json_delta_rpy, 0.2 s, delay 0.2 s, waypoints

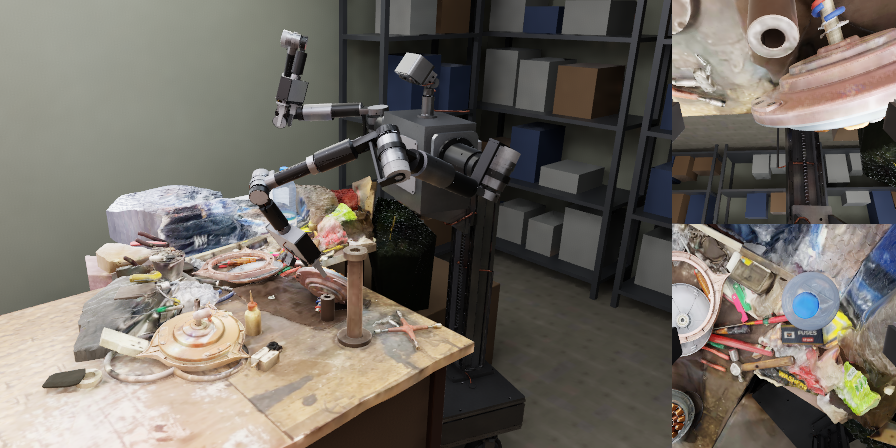R 379 -390 462, 28 0 -96, -64 -75 -18, 82. L 487 278 176, -54 -16 -83, 28 -96 0, 82. Camera 952 1739 866, -32 -88 -34, -94 34 0

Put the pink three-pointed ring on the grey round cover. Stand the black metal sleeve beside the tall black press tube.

{"right": {"position": {"x": 0.2, "y": 0.6, "z": -0.2}, "rotation": {"roll": 0.1, "pitch": 0.0, "yaw": 0.0}}, "left": {"position": {"x": 23.4, "y": 11.6, "z": -2.8}, "rotation": {"roll": 1.4, "pitch": -3.0, "yaw": 1.9}}}
